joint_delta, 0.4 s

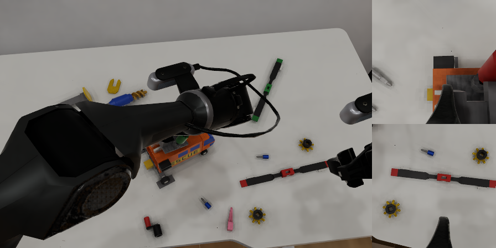R joints 2 69 -16 22 15 -33, 219 -278 220, 41 11 -91, 25 -97 0, 68. L joints -54 143 -106 40 67 -94, 366 12 138, 38 37 -85, 39 -89 -22, 57. Camera 19 24 718, 51 -6 -86, -11 -99 0

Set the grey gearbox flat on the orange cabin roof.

R500500500500500500499 L499511479499498503489
